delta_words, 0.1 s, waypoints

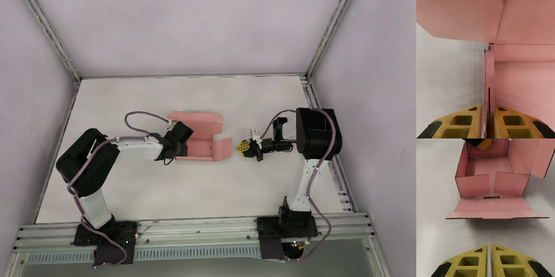R 132 865 487, -93 36 5, 5 1 100, 0. L -121 862 502, 0 82 57, 100 2 -3, 6. Camera 900, 1 85 53, 100 -1 0

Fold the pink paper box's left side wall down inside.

R right 0 tipaway 0 L right 2 down 1 away 2 tipnear 1 cw 1 close 6
